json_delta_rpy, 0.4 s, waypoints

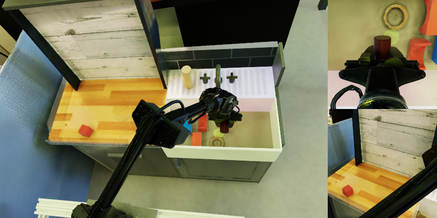R 350 -250 -50, 0 -1 -100, -3 100 -1, 27. Camera 11 -251 700, 44 24 -87, 15 -97 -19

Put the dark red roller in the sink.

{"arm": {"position": {"x": -2.3, "y": -0.1, "z": -20.5}, "rotation": {"roll": 0.4, "pitch": -0.2, "yaw": 0.5}, "grip": 0.00}}
